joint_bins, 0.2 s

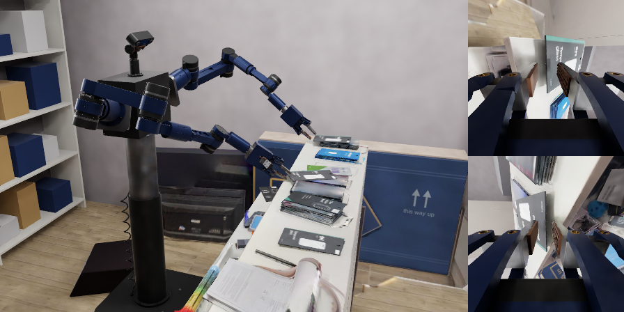R joints -10 64 -85 -154 -42 -7, 651 -40 337, 72 37 -58, -52 -27 -81, 22. L joints 13 11 -97 124 -31 30, 657 491 350, 77 1 -64, 64 -1 77, 29. Camera 1024 -1677 1022, -32 88 -34, 94 34 0

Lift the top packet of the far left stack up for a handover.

128 129 128 128 125 129 79 129 128 128 129 128 127 101
